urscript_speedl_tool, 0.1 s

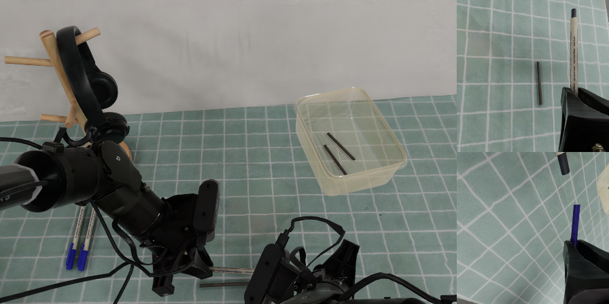R 121 537 165, 27 85 44, 43 -52 74, 6. L -55 540 193, 49 85 -21, -7 -20 -98, 8. Camera 641, -3 80 60, 100 4 0

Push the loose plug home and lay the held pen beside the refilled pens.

speedl(in_tool([0.020, -0.015, -0.015, -0.06, 0.10, -0.02]), a=5) # right
rq_move(255) # right
speedl(in_tool([0.000, 0.000, 0.000, 0.00, 0.00, 0.00]), a=5) # left
rq_move(255) # left
